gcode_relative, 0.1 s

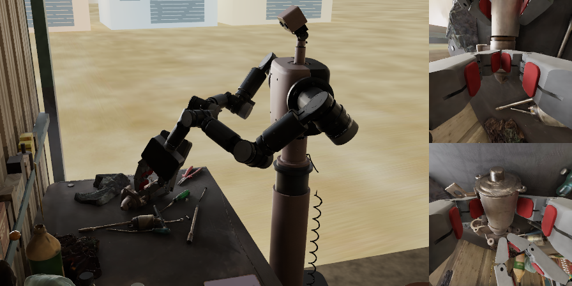R 591 0 24, 45 31 -84, -75 65 -16, 36. L 624 71 69, 46 -35 -81, -65 48 -58, 11. Base. Camera 465 1688 856, -8 -94 -34, -100 8 0

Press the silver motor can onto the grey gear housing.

T1 G91 G1 X0.0 Y0.0 Z0.0 A0.0 B0.0 C0.0 S2.1
T2 G91 G1 X0.5 Y0.9 Z-2.1 A0.0 B0.1 C0.2 S10.7
